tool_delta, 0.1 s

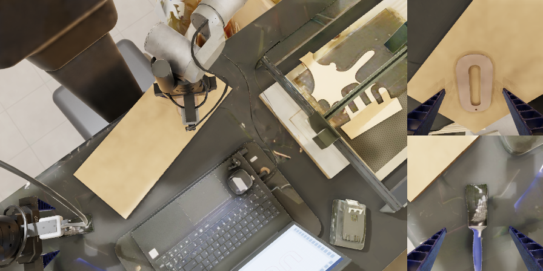R -372 801 -74, 25 97 4, 20 -1 -98, 103. L -48 833 290, 0 100 0, -99 0 -12, 97. Camera 863, 0 98 20, 100 0 0

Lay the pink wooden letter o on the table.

R500500500500500500501 L500500504500500500499
